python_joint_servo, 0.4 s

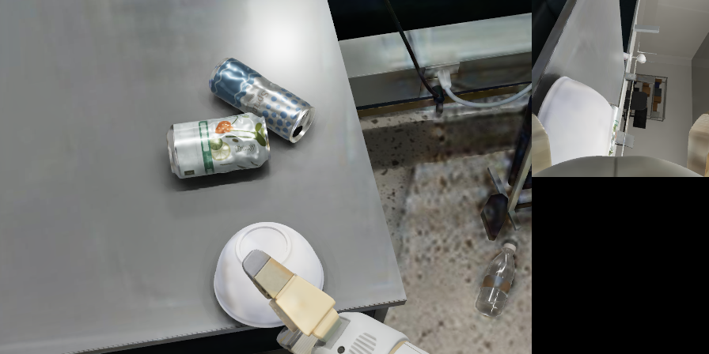R joints -71 39 102 99 7 14 -144, 502 -17 93, 69 71 -17, 6 18 98, 164. Camera 171 22 938, 48 -6 -87, -13 -99 0
arm.servo_j([-1.237, 0.689, 1.786, 1.726, 0.130, 0.252, -2.506])
arm.gripper.move(0.164)

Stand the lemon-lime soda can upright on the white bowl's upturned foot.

arm.servo_j([-1.246, 0.655, 1.779, 1.721, 0.140, 0.261, -2.490])
arm.gripper.move(0.165)
